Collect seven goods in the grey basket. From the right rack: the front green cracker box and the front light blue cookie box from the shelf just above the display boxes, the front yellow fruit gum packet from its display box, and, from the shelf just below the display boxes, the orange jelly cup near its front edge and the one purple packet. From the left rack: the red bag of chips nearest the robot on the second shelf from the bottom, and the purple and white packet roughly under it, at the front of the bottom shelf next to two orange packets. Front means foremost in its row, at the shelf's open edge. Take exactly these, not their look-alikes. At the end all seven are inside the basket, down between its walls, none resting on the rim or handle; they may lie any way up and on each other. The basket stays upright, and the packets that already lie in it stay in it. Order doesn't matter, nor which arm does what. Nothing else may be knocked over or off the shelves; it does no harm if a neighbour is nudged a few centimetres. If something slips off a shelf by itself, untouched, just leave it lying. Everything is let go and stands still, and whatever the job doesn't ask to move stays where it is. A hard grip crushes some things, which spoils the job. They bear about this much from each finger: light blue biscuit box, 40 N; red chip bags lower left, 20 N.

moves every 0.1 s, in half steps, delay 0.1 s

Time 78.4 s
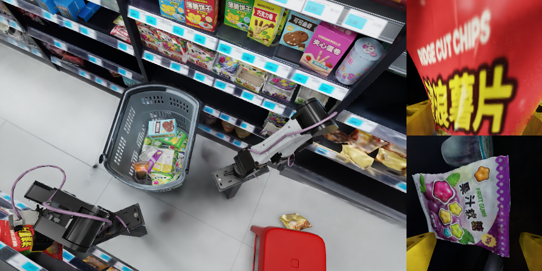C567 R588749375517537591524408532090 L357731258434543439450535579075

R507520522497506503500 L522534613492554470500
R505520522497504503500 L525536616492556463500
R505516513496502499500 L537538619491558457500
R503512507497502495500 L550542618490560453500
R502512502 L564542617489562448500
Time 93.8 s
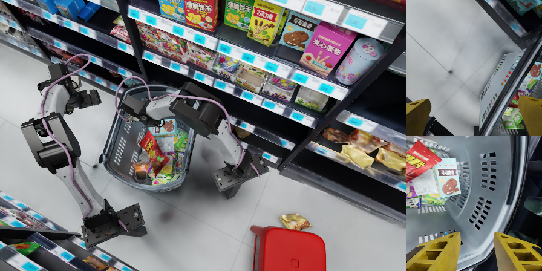C567 R448743382494583556497444583036 L378733384489595529594500534093

R510454490
R507472495
R502472498
R498470502
R496470501503500507500
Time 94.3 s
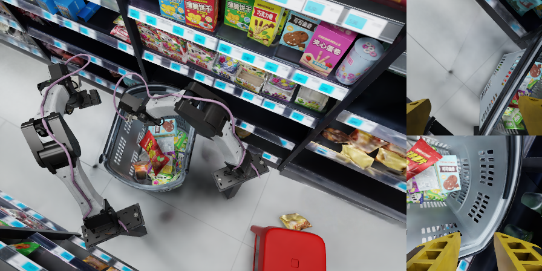C567 R450739381496584555496445583036 L378733384489595529594500534093

R495470503503500507500
R495476503503500507500
R495486503
R498496502
hold
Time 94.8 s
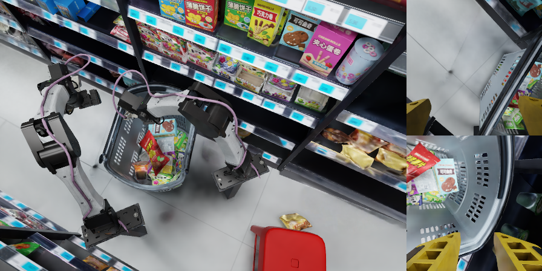C567 R450735381494583556498444583036 L378733384489595529594500534093

hold
hold
hold
hold
hold
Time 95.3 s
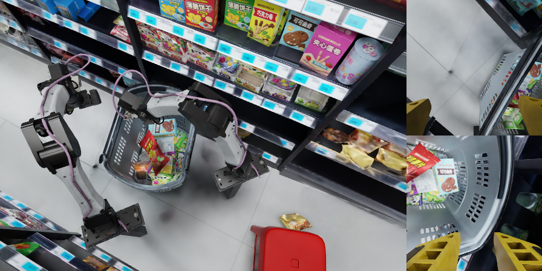C567 R450735381494583556498444583036 L378733384489595529594500534093

hold
hold
hold
hold
hold
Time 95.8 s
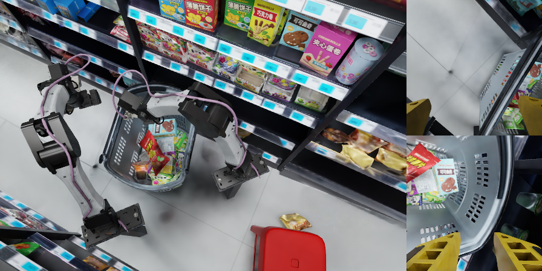C567 R450735381494583556498444583036 L378733384489595529594500534093

hold
hold
hold
hold
hold
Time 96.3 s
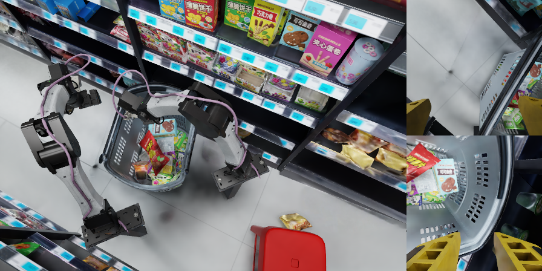C567 R450735381494583556498444583036 L378733384489595529594500534093

done
